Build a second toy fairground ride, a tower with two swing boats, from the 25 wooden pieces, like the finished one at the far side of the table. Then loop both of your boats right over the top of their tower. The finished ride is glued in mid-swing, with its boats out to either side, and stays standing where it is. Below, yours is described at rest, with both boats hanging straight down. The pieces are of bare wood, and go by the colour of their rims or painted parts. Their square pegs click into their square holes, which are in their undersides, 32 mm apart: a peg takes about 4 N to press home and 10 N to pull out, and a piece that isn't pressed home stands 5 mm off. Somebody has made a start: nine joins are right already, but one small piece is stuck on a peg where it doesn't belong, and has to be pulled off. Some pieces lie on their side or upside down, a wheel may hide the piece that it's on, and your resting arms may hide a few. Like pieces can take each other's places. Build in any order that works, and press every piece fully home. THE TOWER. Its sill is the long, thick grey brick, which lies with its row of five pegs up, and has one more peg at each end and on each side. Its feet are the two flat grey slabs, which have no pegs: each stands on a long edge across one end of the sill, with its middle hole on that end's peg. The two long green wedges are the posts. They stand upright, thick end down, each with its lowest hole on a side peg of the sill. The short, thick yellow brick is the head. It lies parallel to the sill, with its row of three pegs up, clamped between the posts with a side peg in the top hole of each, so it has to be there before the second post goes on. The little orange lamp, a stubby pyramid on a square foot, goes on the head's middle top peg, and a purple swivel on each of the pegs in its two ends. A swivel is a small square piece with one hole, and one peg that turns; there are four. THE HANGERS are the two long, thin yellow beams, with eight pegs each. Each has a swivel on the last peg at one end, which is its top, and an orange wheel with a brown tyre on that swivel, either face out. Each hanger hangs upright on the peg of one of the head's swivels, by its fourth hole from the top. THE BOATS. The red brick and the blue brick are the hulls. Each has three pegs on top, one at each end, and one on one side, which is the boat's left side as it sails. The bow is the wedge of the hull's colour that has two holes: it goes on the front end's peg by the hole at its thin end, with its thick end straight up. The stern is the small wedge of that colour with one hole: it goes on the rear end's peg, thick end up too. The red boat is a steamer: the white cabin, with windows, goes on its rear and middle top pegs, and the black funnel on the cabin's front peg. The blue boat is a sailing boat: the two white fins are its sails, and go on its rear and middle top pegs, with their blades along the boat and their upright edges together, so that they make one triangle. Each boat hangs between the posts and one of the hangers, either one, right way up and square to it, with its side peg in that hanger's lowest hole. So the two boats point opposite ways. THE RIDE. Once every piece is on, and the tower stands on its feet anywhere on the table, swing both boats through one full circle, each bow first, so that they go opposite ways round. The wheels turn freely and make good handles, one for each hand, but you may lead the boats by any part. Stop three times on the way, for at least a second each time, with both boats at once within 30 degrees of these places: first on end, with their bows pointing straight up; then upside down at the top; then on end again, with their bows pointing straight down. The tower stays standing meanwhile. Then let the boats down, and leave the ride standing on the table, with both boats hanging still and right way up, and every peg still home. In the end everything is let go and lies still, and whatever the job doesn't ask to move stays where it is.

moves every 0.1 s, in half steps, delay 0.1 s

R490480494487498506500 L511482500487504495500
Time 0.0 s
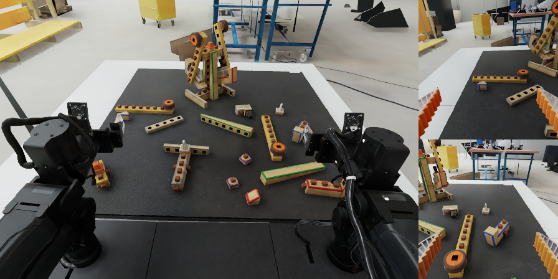C539 R576586369507509599600498493091 L430580371494498600600506506091

R481462488474496511500 L522466498471508491500
R474438484462496515500 L533446498460512487500
R477430482459500517500 L536438495457510483500
R479444481453504516500 L534454494452506486500
R484456481448508512500 L533470493445504487500
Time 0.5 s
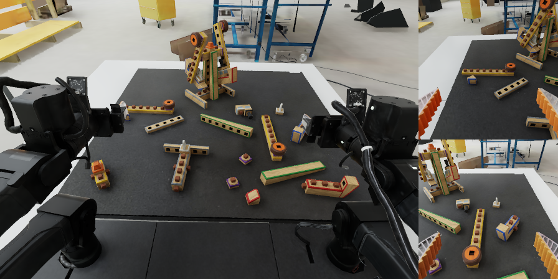C539 R571575368500526597600503500091 L436569371502516599600502498091

R484458481445510509500 L529474492443502493500
R486456482447512505500 L528474489442500495500
R486458482447512499500 L531474486443500497500
R488458480446514494500 L532476484442498501500
R486458480447514488500 L531478482442496506500
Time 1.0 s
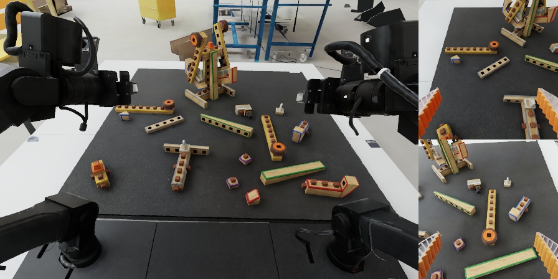C539 R563562368496554584600507501091 L445559373510546588600496491091

R486458480448514484500 L529478479443494510500
R502480477461514485500 L511494476458494509500
R518498475475516488500 L493506474472492506500
R529512470487514491500 L479518471483492506500
R522500476496510494500 L483504478492492503500
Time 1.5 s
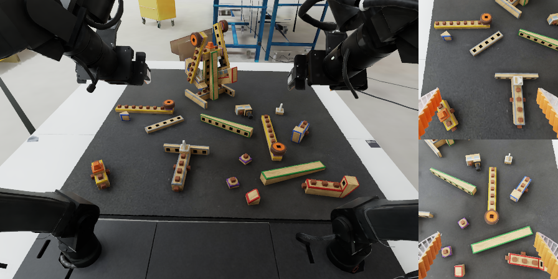C539 R558556369501574568600500498091 L452556373509568572600497491091

R517492485500508496500 L486496486497494501500
R515490489501508496500 L489492489
R514490491501508498500 L488490491
R514488492503506499500 L488490491
R514488492503506499500 L490490492
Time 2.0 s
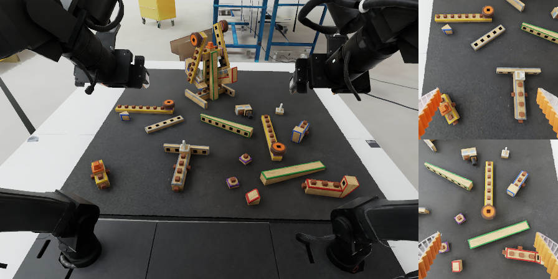C539 R559557368503575566600499497091 L451557372508570571600497492091

R512488492503506499500 L490490492
R512488492503506499500 L490490492
R512488492503506499500 L490490492
R514488492503506499500 L490490492
R512488492503506499500 L490490492
R512488492503506499500 L490490492
R512488492503506499500 L490488492
R514488492503506499500 L493490495
R514488492503506499500 L495492496
R511488494503506499500 L496496499
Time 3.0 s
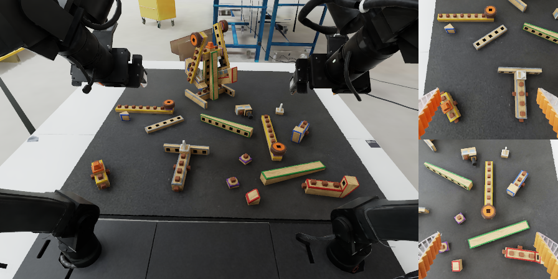C539 R559557368503575566600499496091 L450556371507570571600497493091

R511488494503506499500 L498496499
R510488495503506499500 L498496499
R510488495503506499500 L498496499
R510488495503506497500 L500496500
R510488495503506497500 L500496500
R510488495 L500496500
R508488495 L500496500
R508488497 L500496500
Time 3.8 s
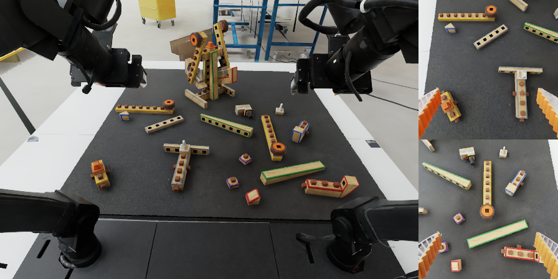C539 R559557367504575566600499495091 L450556371506570571600497494091

R508488497
R508488497
R508488497
R508488497
R506490496
R504496495
R503498497
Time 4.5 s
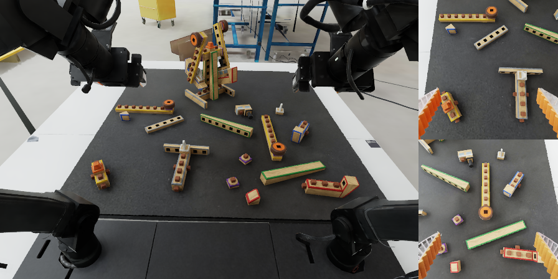C539 R560556367506574567600498494091 L450556371506570571600498494091

hold
hold
hold
R481518510491494501467 L489520511493494502473
R461538519483490500467 L480542524484490502473
R442556529477484500482 L472562534477486504486
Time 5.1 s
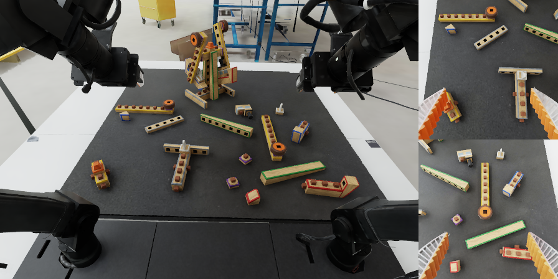C539 R560556367506575566600498494067 L449556371505570571600498495072

R445552526478486502500 L480558531478490502500
R441554525479486505500 L483568528474492501500
R435556520480486507500 L481574527473492498500
R423566522477482508500 L472582528471490497500
R435558520479486509500 L481574521475494497500
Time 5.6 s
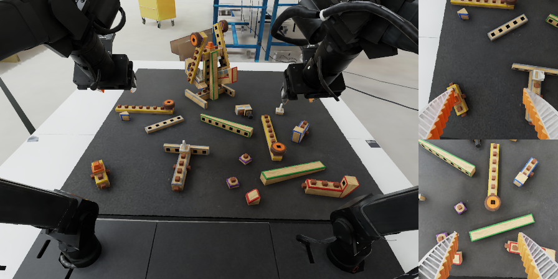C539 R551566371505584555600493502058 L443564377495579562600501507065

R437562514479486509500 L483578517476496495500
R434568509477486508500 L478576517477494493500
R424582507472484506500 L468586522472490494500
R438574504476488506500 L479574520479494494500
R441576497474488505500 L479576516479494492500
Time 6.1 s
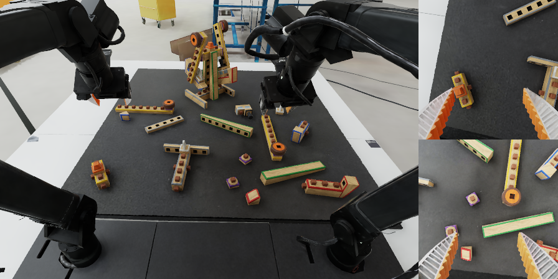C539 R541577374502590544599493510058 L436575380490587548599502517065

R441578492474488505500 L475576510478494490500
R433594489469486503500 L464588510475490488500
R447582488473490504500 L476576508478494490500
R451582481473490504500 L478576502479494488500
R452584475471490504500 L477576500479492488500
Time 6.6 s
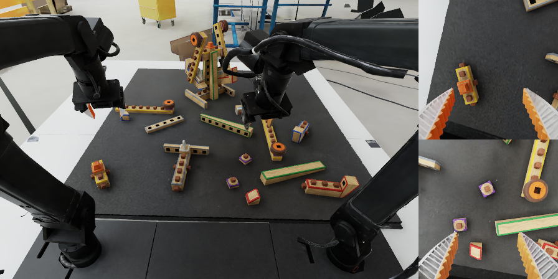C539 R533588375501595532598493517058 L430585381488592537597502525065

R445598470467488502500 L465588495473488485500
R455588472470490501500 L476578495477492487500
R459586467471492502500 L476576489478492485500
R461588463471492502500 L476576484479492483500
R457602456467490498500 L469588481475488482500
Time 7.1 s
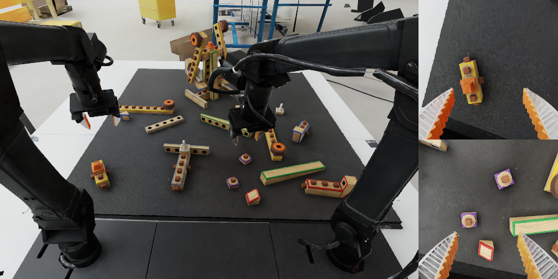C539 R525600373501598521597494524058 L423594381489596525594502534065

R466588459470492499500 L479578481479492483500
R476590463474496501500 L483578478479492481500
R482592463478498502500 L480578473479490481500
R485604462477498500500 L475584469477488481500
R486592465478496500500 L484578470479492481500
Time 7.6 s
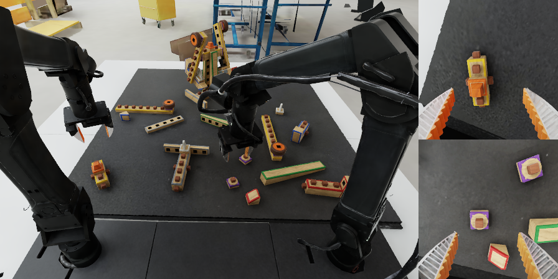C539 R520614369503599511596494528058 L416604379493599514590501544065

R487562472484498502500 L495572474485496483500
R492538476487500506500 L502568479489498485500
R495528474488500504500 L502568477489498485500
R500528472484500502500 L502564477489498485500
R503528471485500501500 L503558480491498486500
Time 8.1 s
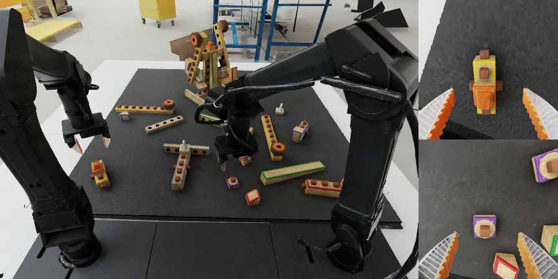C539 R518620369503600509596495529058 L413613377496600508588500548065

R503528471485498501500 L506552479492498486500
R503528471485498501500 L506550479492500486500
R503528471485498501500 L505550476491500486500
R503528471485500501500 L505550476490500488500
R503528471485500501500 L507548475490500488500
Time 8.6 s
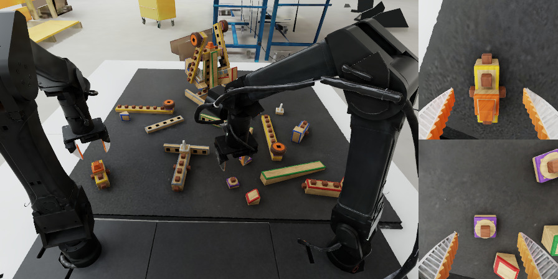C539 R518620369503600509596495529058 L412617377497600507587499550065

R503528471485498501500 L509540476490500488500
R503528471485498501500 L509536476492500488500
R503528471485498501500 L509532476492500488500
R503528471485498501500 L511532476492500488500
R503528471485498501500 L511530476492500488500
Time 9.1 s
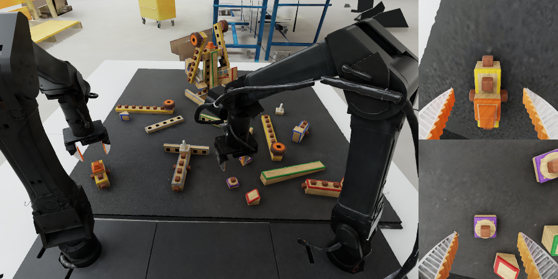C539 R518620369502600509596495529058 L411619377497600507587499550065

R503526475487498499500 L511530476490500488500
R502518484492500499500 L512532475490500488500
R499508491 L512530475490500488500
R498502495 L512530475492500488500
R500502496 L512530475492500488500
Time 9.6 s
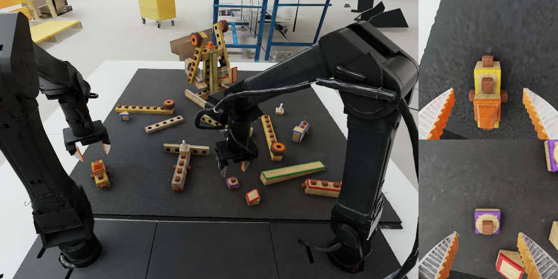C539 R518623366503600504596497529058 L411619377497600507587499550065

R501502496 L511530476492500488500
R501502496 L512530475490500488500
R501502496 L512530475492500488500
R501502496 L511530476492500488500
R501502496 L512530475490500488500
L512530475490500488500
L510530474490500488500
L512528475490500488500
L512528475490500488500
L512530475490500488500
L512530475490500488500
L512530475490500488500
L512530475490500488500
L512530475490500488500
L509524478491500490500
L506514485497502492500
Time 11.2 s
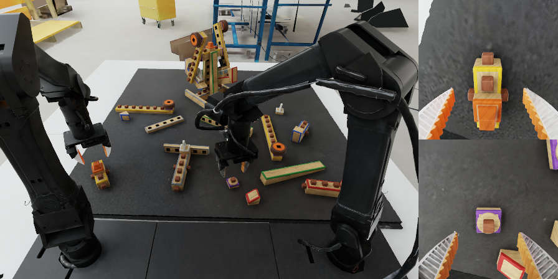C539 R518623365502600503596497529058 L412622375500600504586498550065

L504506495
L503502497
hold
hold
hold
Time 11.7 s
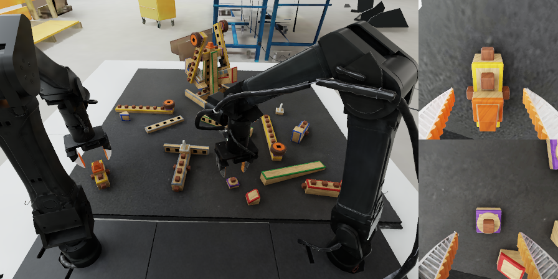C539 R518623365502600503596497529058 L413623374502600503587497550065

R500516500496502499500 L498514499500498500500
R500532500 L496528499
R500530500 L496526499
R499530504 L497530501
R495524509 L498528506
R494526510 L498532506
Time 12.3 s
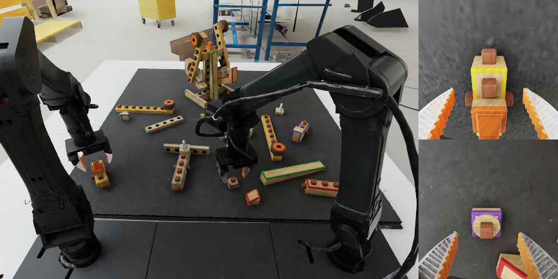C539 R519629364505600500596495529058 L413627374503600502586497550065

R495524509 L499528504
R494520510 L499522504
R494516510 L499520504
R494518510 L499520504
R495516509 L499520502
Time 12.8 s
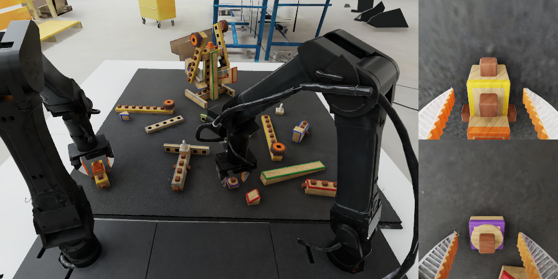C539 R519633364504600500596496529058 L412631374503600503586496550065

R495514509 L499518502
R495510509 L499514502
R495506509 L500510500
R497504507 L500508500
R498502506 L501506498
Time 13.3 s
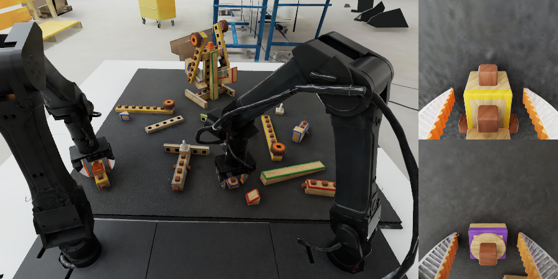C539 R519635364504600501596496529058 L412634374502600503586496550065

R498500506 L501506498
R498500506 L501504498
R498500506 L501504498
R497500507 L501504498
R498500506 L501504496
R498500506 L501504496
R497500507 L501504498
R498500506 L501504498
R498500506 L501504498
R497500507
R498500506
R498500506
R497500507
R498500506
R497500507
R497500507
R498500506
R498500506
R497500507
R497500507
R497500507
R498500506
R498500506
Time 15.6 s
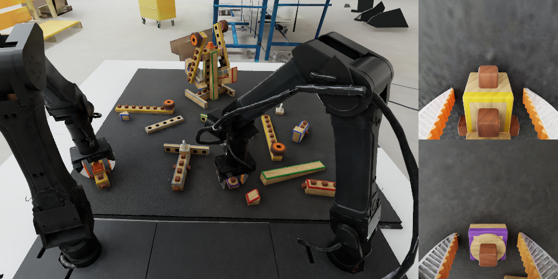C539 R519636364504600501596496529058 L412634374503600503586496551065

R498500506
R498500506
R498500506
R498500506
R498500506
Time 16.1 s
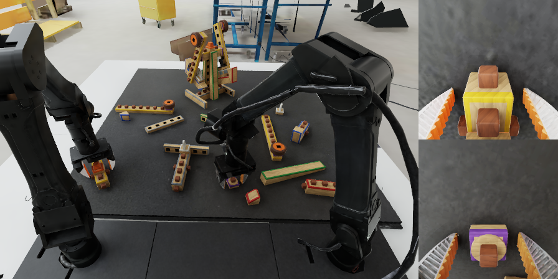C539 R519636364504600501596496529058 L412634374503600503586496551065

R498500506
R498498506
R499498504
hold
R499498504500502500462 L498500499500498500460
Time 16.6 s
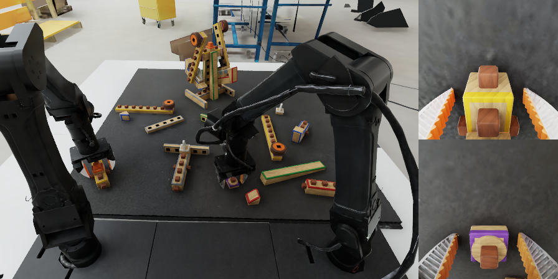C539 R519636365504600501596496529058 L412634374503600503586496551065

R499498502500502500462 L498500499500498500460
R499498504500502500479 L500500500500500500474
R499498502500500500490 L500500500500500500489
R499498504500500500490 L500500500500500500489
R499498504500500500490 L500500500500500500489
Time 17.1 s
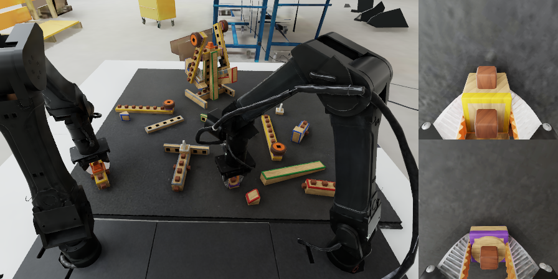C539 R519636365504600501596496528030 L412634374503600503586496551031

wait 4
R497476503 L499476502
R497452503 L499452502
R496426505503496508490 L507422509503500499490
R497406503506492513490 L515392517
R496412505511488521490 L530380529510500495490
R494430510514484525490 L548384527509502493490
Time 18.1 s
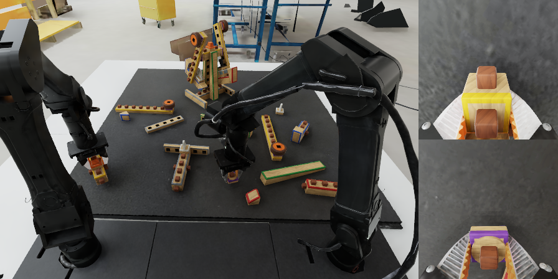C539 R517629366500600502596499529030 L412627376502600504586496552031

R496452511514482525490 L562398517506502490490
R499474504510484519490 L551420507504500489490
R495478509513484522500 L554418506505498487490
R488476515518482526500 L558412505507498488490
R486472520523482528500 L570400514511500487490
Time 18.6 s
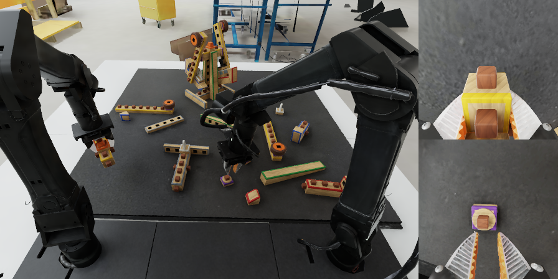C539 R517623366489599506593508535020 L420615380506600508586491551031

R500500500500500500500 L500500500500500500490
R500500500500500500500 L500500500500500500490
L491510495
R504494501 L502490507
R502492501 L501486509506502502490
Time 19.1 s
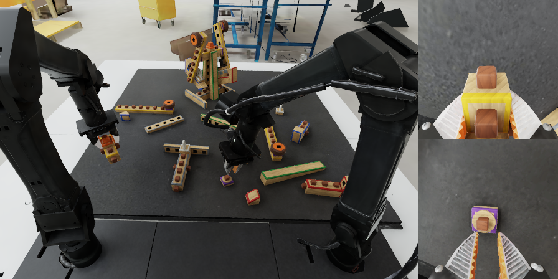C539 R517624367486599507592511536020 L424612380509599507585489551031

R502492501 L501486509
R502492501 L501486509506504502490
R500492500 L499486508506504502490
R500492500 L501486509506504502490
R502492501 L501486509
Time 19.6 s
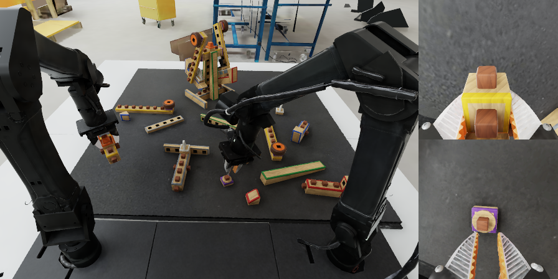C539 R517624367486599507592511536020 L424612380509599507585489551031

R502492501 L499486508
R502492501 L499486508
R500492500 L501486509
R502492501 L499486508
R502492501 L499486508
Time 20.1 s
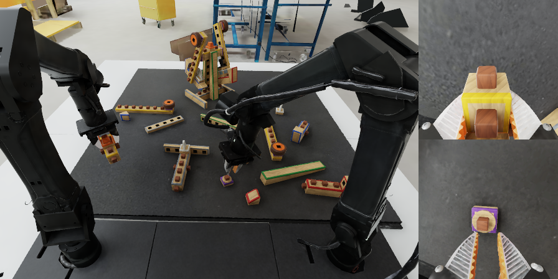C539 R517624367486599507592511536020 L424612380509599507585489551031

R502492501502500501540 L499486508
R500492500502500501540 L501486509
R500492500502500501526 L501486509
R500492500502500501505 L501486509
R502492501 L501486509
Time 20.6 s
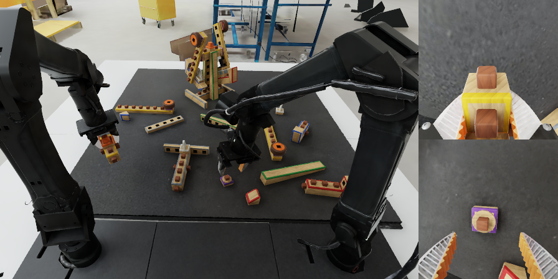C539 R517624367486599507592511536062 L424612380509599507585489551031

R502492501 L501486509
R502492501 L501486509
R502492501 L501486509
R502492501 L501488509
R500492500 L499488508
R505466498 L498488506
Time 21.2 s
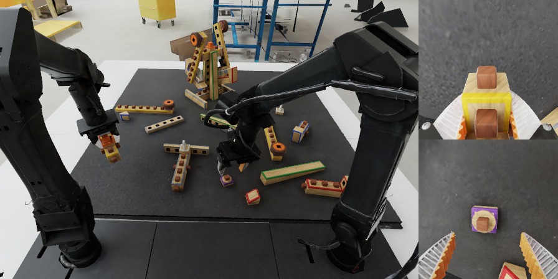C539 R517624367486599507592511536063 L424612381509599508586489550031

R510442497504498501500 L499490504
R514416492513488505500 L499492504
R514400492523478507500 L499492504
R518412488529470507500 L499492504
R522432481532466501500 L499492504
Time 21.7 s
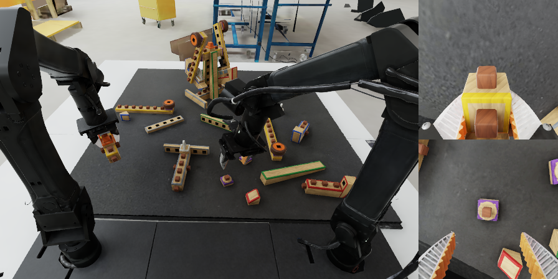C539 R518613366481597512591512541063 L424612381508599508586489550031

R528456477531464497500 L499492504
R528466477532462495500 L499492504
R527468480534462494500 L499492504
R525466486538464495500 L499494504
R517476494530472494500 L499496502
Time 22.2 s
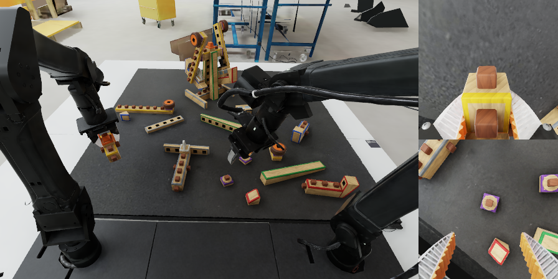C539 R521603360474594524581507559063 L424611381508599509586488550031

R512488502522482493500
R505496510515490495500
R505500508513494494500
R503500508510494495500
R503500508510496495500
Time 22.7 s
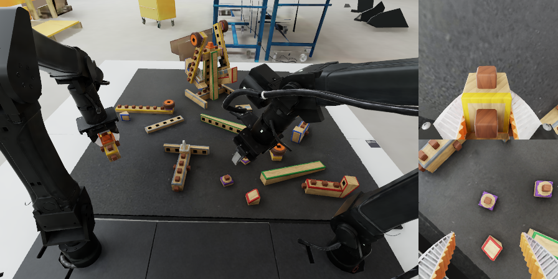C539 R523601359473592528576502565063 L424611381508599510586488550031

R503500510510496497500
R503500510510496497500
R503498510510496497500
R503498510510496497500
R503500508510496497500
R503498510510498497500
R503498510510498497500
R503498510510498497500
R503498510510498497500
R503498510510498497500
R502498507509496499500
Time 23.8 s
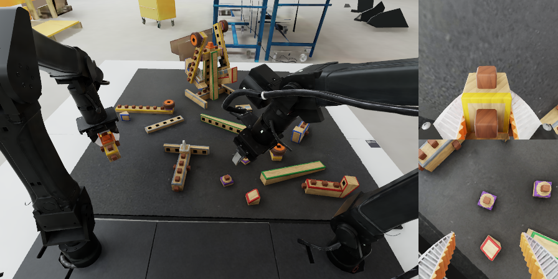C539 R523601359474592529575501566063 L424611381508599510586488550031

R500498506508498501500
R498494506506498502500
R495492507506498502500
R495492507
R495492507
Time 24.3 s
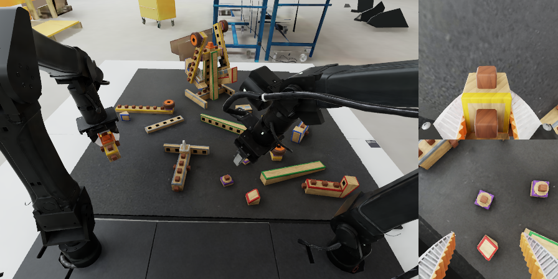C539 R524602359475592530575499567063 L424611381508599510586488550031

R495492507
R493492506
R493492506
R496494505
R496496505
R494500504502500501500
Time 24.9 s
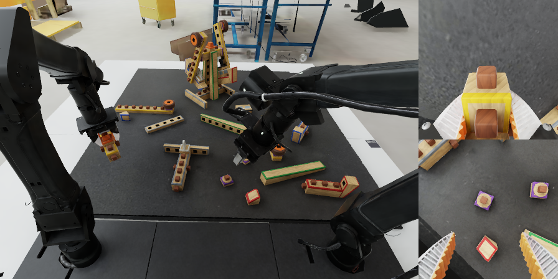C539 R524601360475592531574498567063 L424611381508599510586488550031

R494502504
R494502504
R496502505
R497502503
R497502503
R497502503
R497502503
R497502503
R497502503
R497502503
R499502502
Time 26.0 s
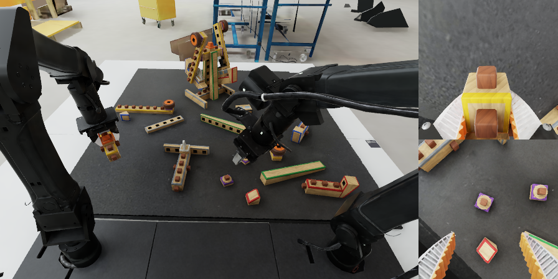C539 R523601360474591531574498567063 L424611381508599510586488550031

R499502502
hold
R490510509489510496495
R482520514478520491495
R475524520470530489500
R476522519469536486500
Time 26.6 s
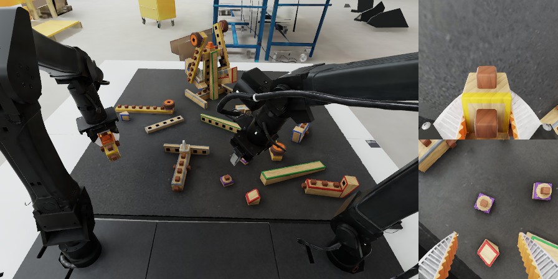C539 R521604362478594527576499565059 L424611381508599510586488550031

R480526512468538483500
R484532507465540480500
R490540505466540478500
R493544502466542476500
R501532492473532481500
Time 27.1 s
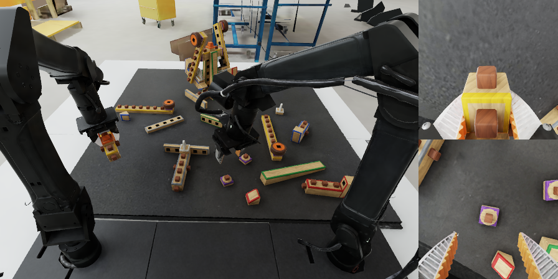C539 R514611368490599514588502548059 L424611381508599510586488550031

R508530486480524484500
R513526483485518488500
R511528487487514489500
R511530489489512489500
R507528492490510492500
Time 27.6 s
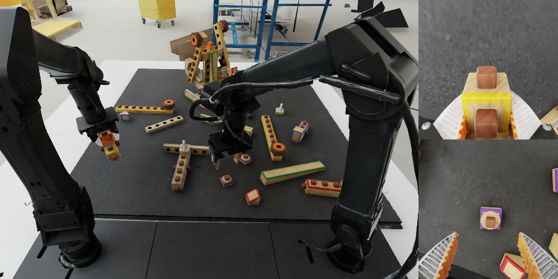C539 R513618368497600506592500538059 L424611381508599510586488550031

R507524494492510493500
R504524495492508493500
R504524495492508493500
R503524497494508493500
R503516497495508496500
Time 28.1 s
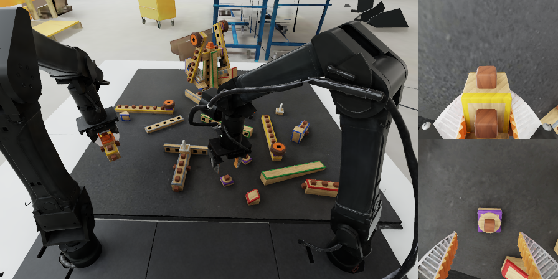C539 R513622368500600503593499536059 L424611381508599510586488550031

R503510497495506496500
R504506495495506496500
R505506493495506496500
R505506493495506496500
R505506493495506496500
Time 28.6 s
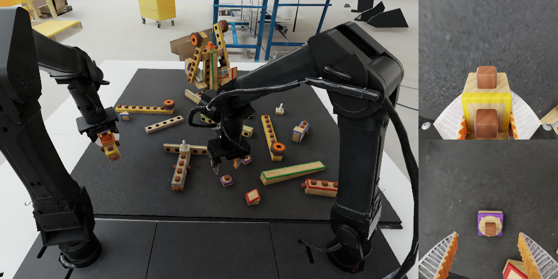C539 R513623368500600504594499535059 L424611381508599510586488550031

R507506494495504496500
R507506494495504496500
R507506494495504496500
R507506492493504495500
R507506492493504495500
R507506492494504493500
R507506492494504493500
R507506492494504493500
R507506492495504496500
R507504494495504496500
R507504494495504496500
R507504494495504496500
R507504494495504496500
R507502494495504496500
R507502494495504496500
R507502494495504496500
R507500494495502496500
